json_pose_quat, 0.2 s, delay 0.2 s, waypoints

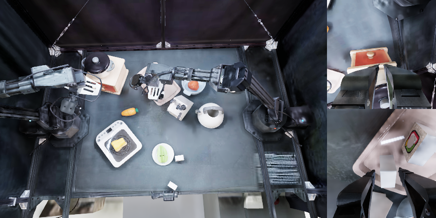R 145 20 25, -3 -17 -99, 98 -22 1, 36. L 110 328 198, 27 14 -95, 27 94 21, 6. Camera -275 18 974, 34 -1 -94, -3 -100 0
{"right": {"position": [0.145, 0.020, 0.025], "rotation": [0.056, 0.778, 0.623, -0.064], "gripper": 0.036}, "left": {"position": [0.110, 0.328, 0.198], "rotation": [0.125, 0.148, 0.977, 0.091], "gripper": 0.006}}

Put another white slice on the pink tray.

{"right": {"position": [0.145, 0.022, 0.039], "rotation": [0.056, 0.779, 0.621, -0.064], "gripper": 0.039}, "left": {"position": [0.109, 0.328, 0.197], "rotation": [0.124, 0.147, 0.977, 0.091]}}
